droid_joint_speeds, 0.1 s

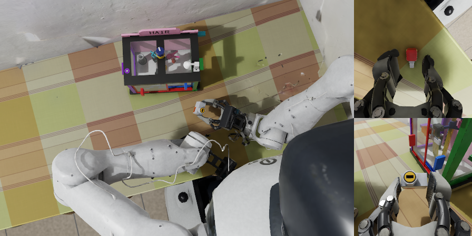R joints -10 -78 -63 -97 14 32 -67, 309 69 98, 54 83 -10, 84 -54 0, 45. L joints 19 -49 25 -122 64 -37 -50, 153 112 31, -12 -12 -98, -69 72 0, 37. Camera 209 171 1185, 8 -1 -100, -25 -97 -1

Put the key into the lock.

[0.00, 0.00, 0.00, 0.00, 0.00, 0.00, 0.00, 1.00, -0.09, -0.10, 0.17, 0.06, 0.00, 0.15, 0.09, 0.69]
